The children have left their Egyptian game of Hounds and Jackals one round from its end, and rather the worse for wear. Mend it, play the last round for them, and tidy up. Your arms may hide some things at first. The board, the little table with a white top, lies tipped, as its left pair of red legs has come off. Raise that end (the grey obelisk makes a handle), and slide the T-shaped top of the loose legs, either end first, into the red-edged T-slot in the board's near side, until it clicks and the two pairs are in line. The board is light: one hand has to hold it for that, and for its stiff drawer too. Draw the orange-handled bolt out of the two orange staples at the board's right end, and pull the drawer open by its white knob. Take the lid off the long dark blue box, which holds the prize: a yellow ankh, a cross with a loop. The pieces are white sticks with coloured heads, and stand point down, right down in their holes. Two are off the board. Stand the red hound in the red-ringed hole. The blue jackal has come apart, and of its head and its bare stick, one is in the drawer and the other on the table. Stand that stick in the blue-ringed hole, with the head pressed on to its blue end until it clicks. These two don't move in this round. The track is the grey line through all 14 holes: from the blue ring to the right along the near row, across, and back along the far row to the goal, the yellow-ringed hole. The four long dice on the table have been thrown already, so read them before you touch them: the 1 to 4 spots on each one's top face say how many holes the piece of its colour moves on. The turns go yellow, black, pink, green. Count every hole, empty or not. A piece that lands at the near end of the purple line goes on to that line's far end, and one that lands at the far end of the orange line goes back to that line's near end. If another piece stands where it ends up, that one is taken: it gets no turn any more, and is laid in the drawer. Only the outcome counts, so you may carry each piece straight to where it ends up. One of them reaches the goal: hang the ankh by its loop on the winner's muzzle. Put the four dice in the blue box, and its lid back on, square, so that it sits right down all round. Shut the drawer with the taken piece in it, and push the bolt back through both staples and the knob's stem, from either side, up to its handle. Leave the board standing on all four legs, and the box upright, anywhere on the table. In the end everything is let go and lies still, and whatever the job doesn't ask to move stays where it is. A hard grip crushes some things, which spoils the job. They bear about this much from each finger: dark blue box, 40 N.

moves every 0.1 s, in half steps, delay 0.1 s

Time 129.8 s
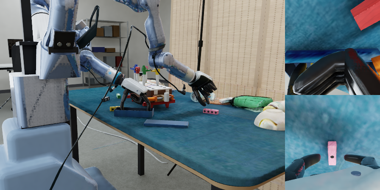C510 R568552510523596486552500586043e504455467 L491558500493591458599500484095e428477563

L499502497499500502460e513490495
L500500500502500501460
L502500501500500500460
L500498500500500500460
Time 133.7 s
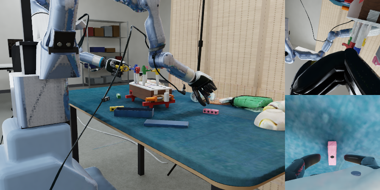C510 R568552510523596486552500586043e504455467 L473519580539489408591522536076e387454595

L572500551487492501490
L569498547487492501490
L554500520492496502490
L539502495
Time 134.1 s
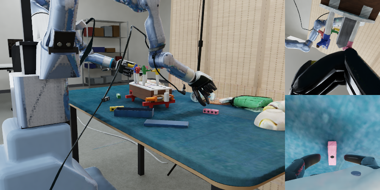C510 R568552510523596486552500586043e504455467 L488518590545481413588527539076e398460592

L530502484
L526500484
L515498489
L506498499
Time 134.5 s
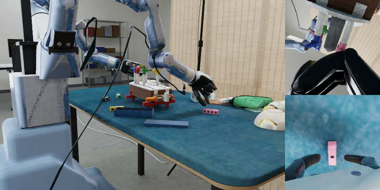C510 R568552510523596486552500586043e504455467 L493519587544481413588528538076e402461591

hold
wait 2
L505500493503496499490
L507500486504494501490
L507498483
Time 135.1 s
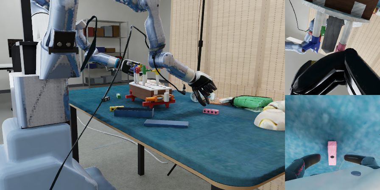C510 R568552510523596486552500586043e504455467 L494518586545482413588527540076e402459591

L506498485
L506498480
L508498481
L503502488
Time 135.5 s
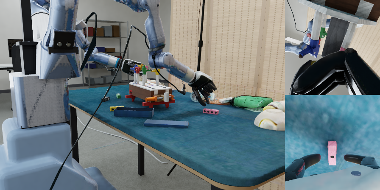C510 R568552510523596486552500586043e504455467 L496518581546483413587527541076e401457592

L500506493
L499504497
L498502499
hold
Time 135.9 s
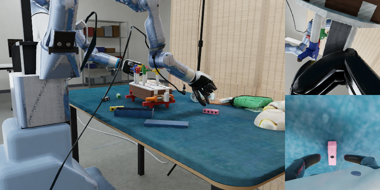C510 R568552510523596486552500586043e504455467 L496518580547482413587527541076e400457592

hold
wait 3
L500500500500500500529
L500500500500500500529
L500500500500500500523
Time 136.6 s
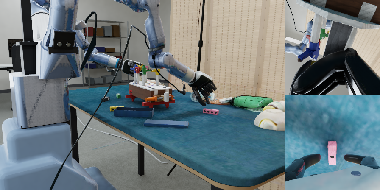C510 R568552510523596486552500586043e504455467 L496519580547482413587527541083e400457592

L500500500500500500506
hold
hold
hold
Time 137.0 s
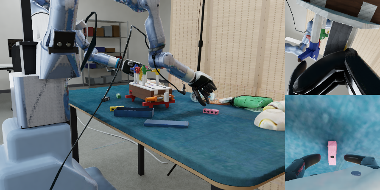C510 R568552510523596486552500586043e504456467 L496519580547482413587527541094e400457593

R499512502 L491484528
R499526502 L482466555503500499500
R496538499 L464492560528500505485
R496538499 L453524541546502510485
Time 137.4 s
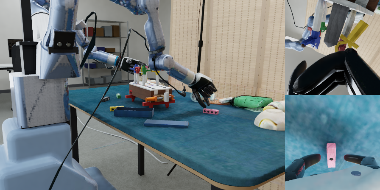C510 R568555510523596487552500585043e503458467 L493515587547486413587526543093e398454594

R497524501 L442546535553500514473
R497510501 L441548537559498513482
R499502502500500500460 L444548532556500514475
R499500502500500500460 L447548532555500516482
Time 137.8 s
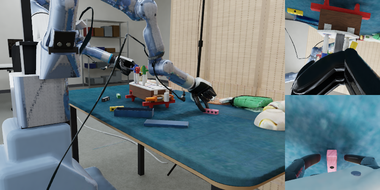C510 R568559510523596486552500585030e502463466 L482525594544528415586513549059e389448596

R500500500500500500487 L456544526558504515490
R500500500500500500487 L460540519553508514500
R500500500500500500487 L475526512540508513500
L486518507528506512500
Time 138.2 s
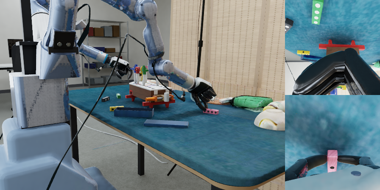C510 R568559510523596486552500585017e502463466 L473534599534566433589501546044e380447596

L491514503525506510500
L489516505525506510500
L484524506539512514500
L481532506551518518500
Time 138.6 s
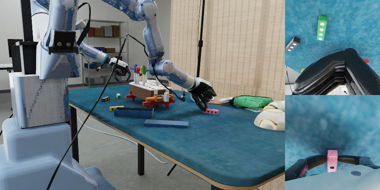C510 R568559510523596486552500585017e502463466 L470538600523583449592499540044e380447596

L481534504553516519500
L479534505555516518500
L483536503546514517500
L486538503539512514500
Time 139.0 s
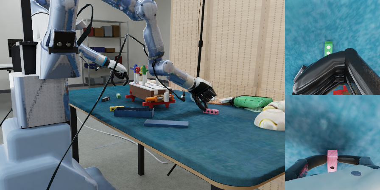C510 R568559510523596486552500585017e502463466 L465545602506599485596499526044e387448596

L493538500522508507500
L498540496506502502500
L502522501
L499510497
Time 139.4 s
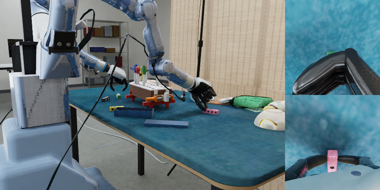C510 R568559510523596486552500585017e502463466 L464552602500600499598500522044e392454595

hold
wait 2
R489468498502498501490
R481436496502494501490
R450430492506484502490
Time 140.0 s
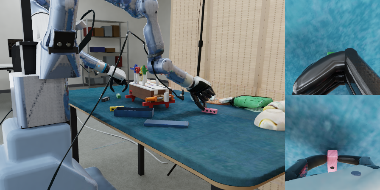C510 R566556509522597487551500586017e503459466 L464553602500600499598500522044e392455594

R415444486509476504490
R392462475510474507490
R393460476513474506490
R393460476513472506490
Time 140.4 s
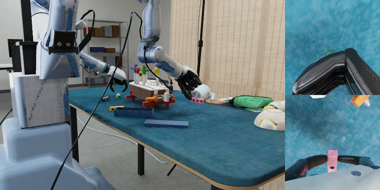C510 R548545507520598497536496593017e507447463 L464553602500600499598500522044e392455594

R393460476511472505490
R394464478510476507490
R393470480509478511490
R391488482503484521490e507492476
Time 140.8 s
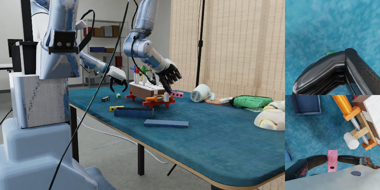C510 R526538503515599508517490598017e509444457 L464553602500600499598500522044e392455594

R390504483496492527490e504494483
R387516488492498533490
R383522491491500538490
R417534494493498529490
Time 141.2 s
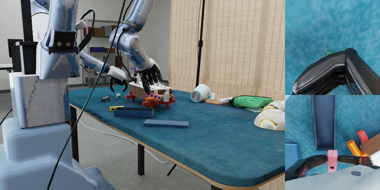C510 R504539500495600505514495599017e510444455 L464553602500600499598500522044e392455594

R449542497496498517490
R480526501498500506490
R492510502
hold
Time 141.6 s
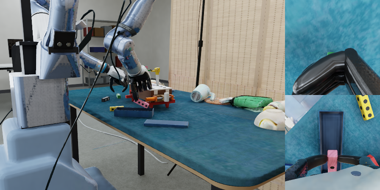C510 R494545499484599502513500599017e509448456 L464553602500600499598500522044e392455594

hold
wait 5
R500510500
R500520500
R500526500
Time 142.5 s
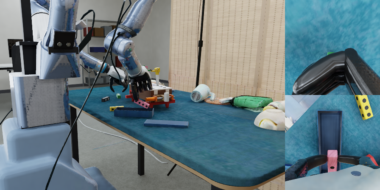C510 R495546499484599503514500599017e509449456 L464553602500600499598500522044e392455594

R501524503
R502524504
R504524505
R507516505
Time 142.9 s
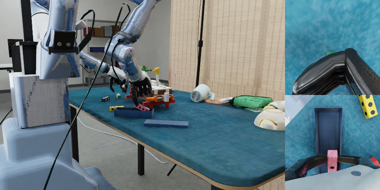C510 R495551500484599502514500599017e509453457 L464553602500600499598500522044e392455594

R511506505
R515502503
R517500504
R511500502
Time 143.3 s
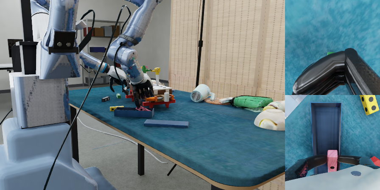C510 R497553500484599502514500599017e508454457 L464553602500600499598500522044e392455594

R507500500
hold
hold
hold
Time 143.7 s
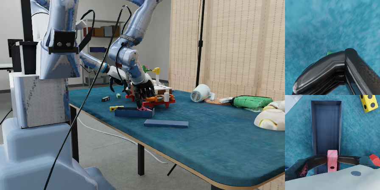C510 R498553501484599503514500599017e508453457 L464553602500600499598500522044e392455594

R501500498501500498518
R500500500501500498518
R500500500501500498515
R500500500500498500505
hold
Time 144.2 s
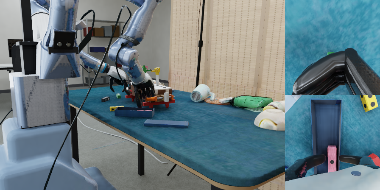C510 R498553501484599503514499599025e508453457 L464553602500600499598500522044e392455594

hold
hold
R503464499
R504430501
R470446523501486503506
